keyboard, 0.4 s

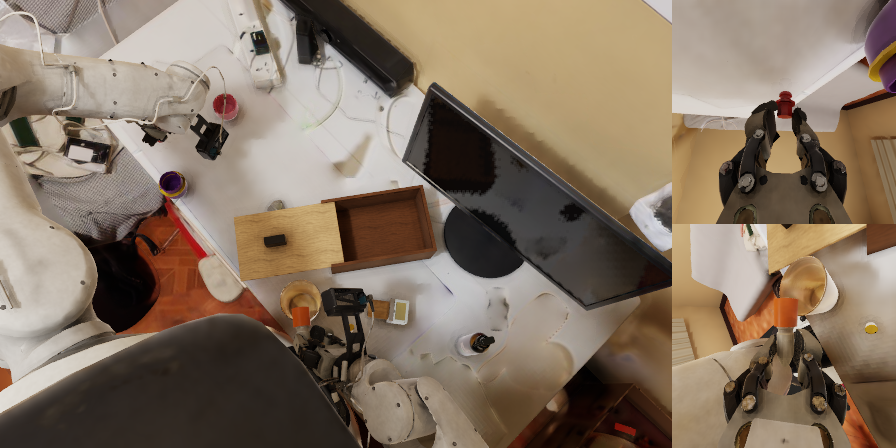R -54 913 54, -61 67 43, 76 64 10, 24. L -369 983 476, -45 87 18, -39 -2 -92, 19. Camera 1041, 0 96 27, 100 0 0

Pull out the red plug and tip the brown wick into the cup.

R> x24 L> a3 f9 w2 i1 x19
